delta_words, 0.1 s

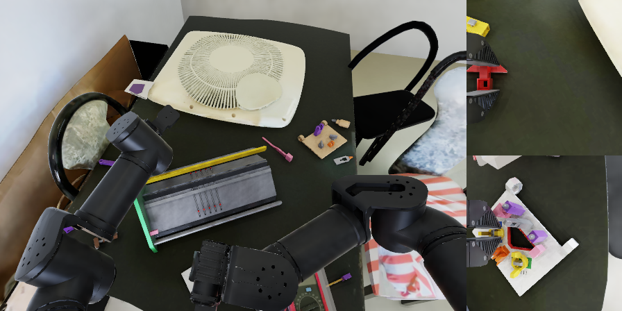R -37 708 156, 5 97 25, -98 0 19, 11. L -257 717 522, -18 87 45, 74 42 -52, 33. Camera 750, 0 82 58, 100 0 0

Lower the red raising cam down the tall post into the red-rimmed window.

R left 1 up 18 near 4 tipaway 0 close 1 L up 18 near 2 tipaway 0 close 33
